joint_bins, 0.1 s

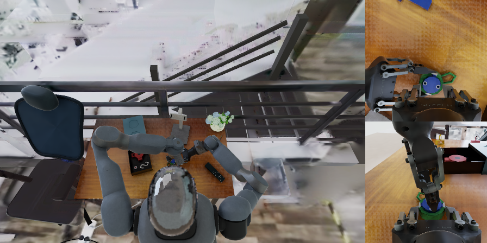R joints -23 58 -23 76 20 0 -68, 414 39 11, -20 84 -50, 97 22 -1, 52. L joints -37 -69 89 -105 2 22 65, 410 43 34, 15 8 -98, -44 90 1, 44. Camera -94 -32 1268, 55 1 -84, -1 -100 -1

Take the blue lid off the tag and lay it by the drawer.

128 128 128 128 128 128 128 26 128 128 128 128 128 128 128 111
